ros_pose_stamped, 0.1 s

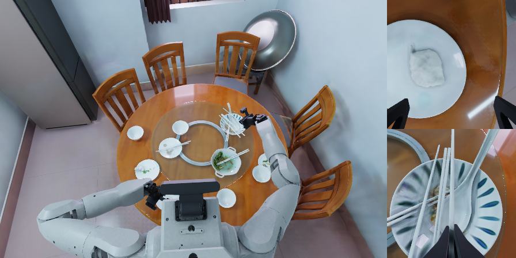R 824 -388 173, 52 45 -73, 64 -77 -1, 5. L 316 181 96, -12 -17 -98, -82 57 0, 89. Camera -82 3 1459, 56 -3 -83, -6 -100 0
right_pose: {position: {x: 0.8237, y: -0.3876, z: 0.1729}, orientation: {x: -0.874, y: -0.316, z: -0.346, w: 0.132}}
right_gripper: {position: 0.0053}
left_pose: {position: {x: 0.3158, y: 0.1809, z: 0.0961}, orientation: {x: 0.462, y: -0.881, z: 0.047, w: 0.092}}
left_gripper: {position: 0.0886}

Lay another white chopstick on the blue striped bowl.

right_pose: {position: {x: 0.8323, y: -0.3984, z: 0.1714}, orientation: {x: -0.874, y: -0.316, z: -0.344, w: 0.130}}
right_gripper: {position: 0.0000}
left_pose: {position: {x: 0.3191, y: 0.1804, z: 0.0978}, orientation: {x: 0.460, y: -0.882, z: 0.047, w: 0.094}}
left_gripper: {position: 0.0897}
